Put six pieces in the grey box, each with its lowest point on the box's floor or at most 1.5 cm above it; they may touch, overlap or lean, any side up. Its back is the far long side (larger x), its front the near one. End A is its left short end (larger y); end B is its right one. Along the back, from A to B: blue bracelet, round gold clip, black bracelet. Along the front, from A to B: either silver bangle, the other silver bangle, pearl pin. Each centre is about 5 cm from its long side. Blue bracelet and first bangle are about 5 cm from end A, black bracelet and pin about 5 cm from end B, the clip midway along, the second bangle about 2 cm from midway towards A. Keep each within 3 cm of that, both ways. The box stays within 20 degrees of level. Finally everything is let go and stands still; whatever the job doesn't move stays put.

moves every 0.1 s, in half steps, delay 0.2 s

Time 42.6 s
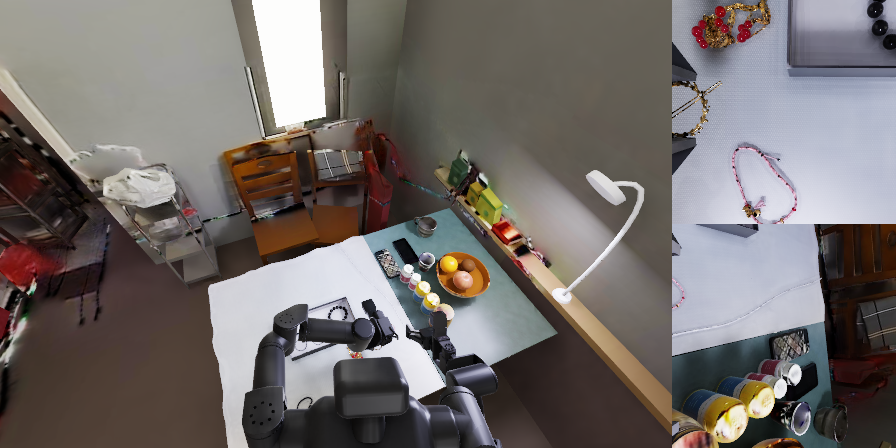C550 R571776363483557581598502518107e589771248 L533812352500600501593500536042e451737335

hold
L483496509
L466492517
L439488533500502500490
L422484542500506500490e431462506
L401484556500506500490e419456503
L391488561502508500490
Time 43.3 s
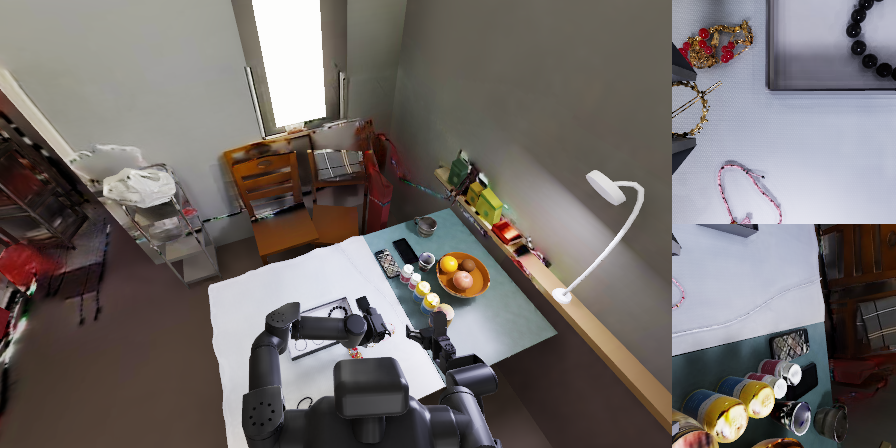C550 R571776363483557581598502518107e589771248 L525811355500600500594500534042e444735335

L384494563502508500490
L385498561500510500490
L384500563500510500490
L384500563500508502490
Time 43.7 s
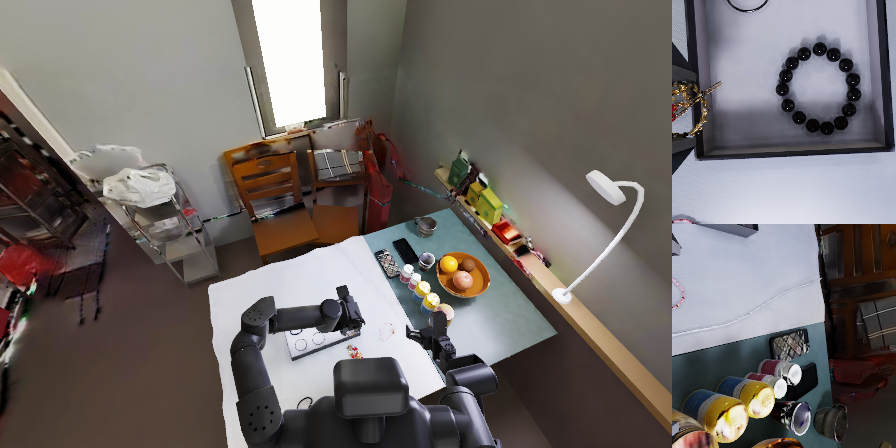C550 R571776363483557581598502518107e589771248 L503809367500600500596500526042e429727334

L393508557500506502490
L401516552502506500490
L422536540e489514489
L439550529e503526492
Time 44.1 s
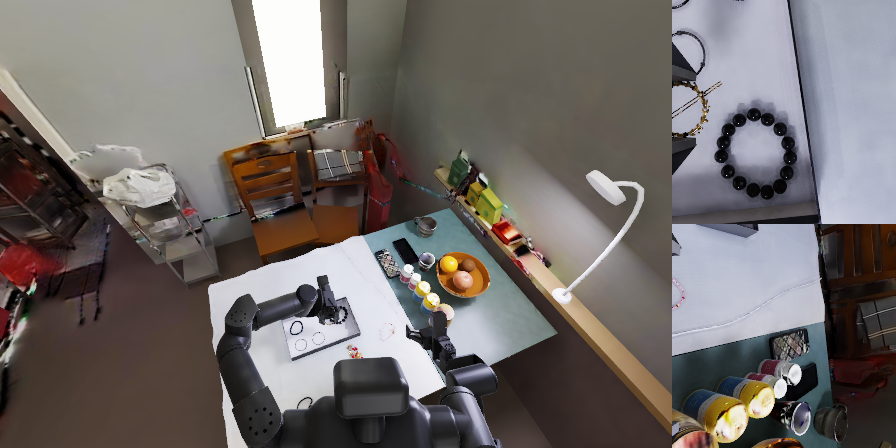C550 R571776363483557581598502518107e589771248 L482811378501600500598499519042e420723331

L467560513
L481558508
L492546501
L496534498
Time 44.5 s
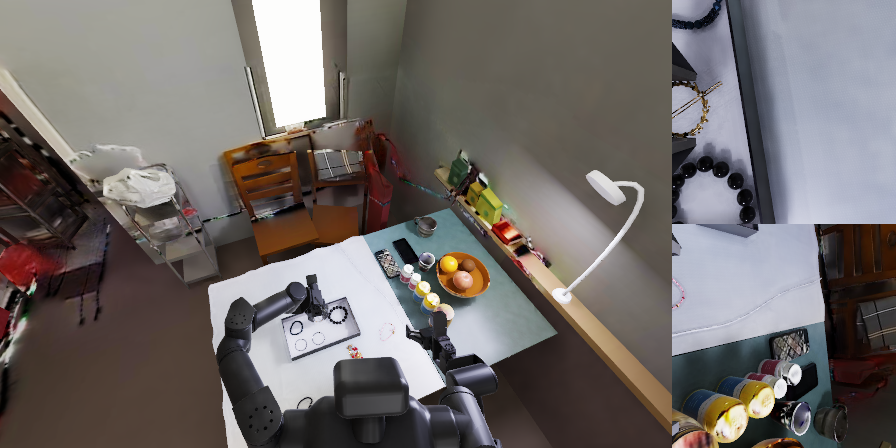C550 R571776363483557581598502518107e589771248 L472819383500600501598499519043e420726330

L498518498498500502514
L498508498498500502512
L500502500500500500510
hold
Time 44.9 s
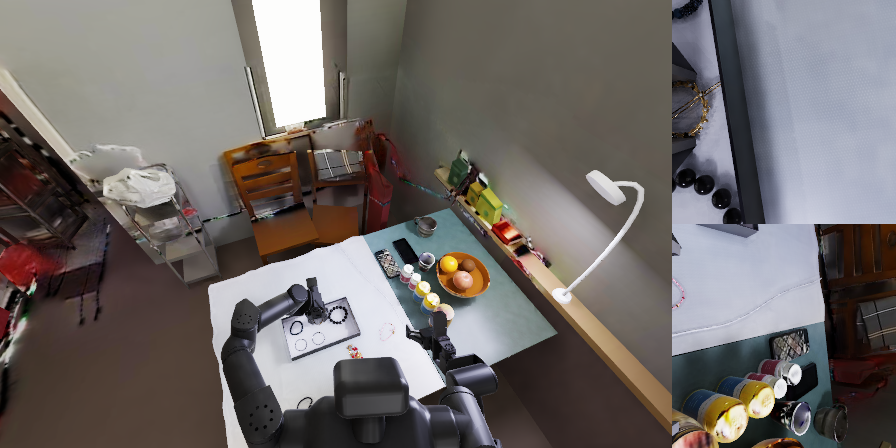C550 R571776363483557581598502518107e589771248 L471826384500600501598500519047e423729331

hold
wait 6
L500478500
L500458498
L515440485
